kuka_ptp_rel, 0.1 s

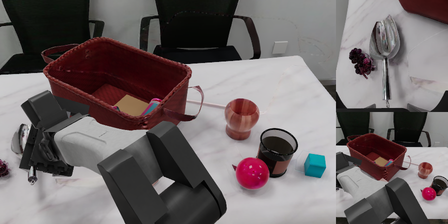R joints 18 74 46 -18 -2 44, -140 306 104, -25 64 -73, 84 -24 -50, 53. Camera -64 -199 675, 31 67 -68, 91 -43 0

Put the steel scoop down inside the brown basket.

PTP_REL {A1 0.01, A2 3.37, A3 -0.21, A4 3.55, A5 0.02, A6 0.04}
GRIP(52.6)
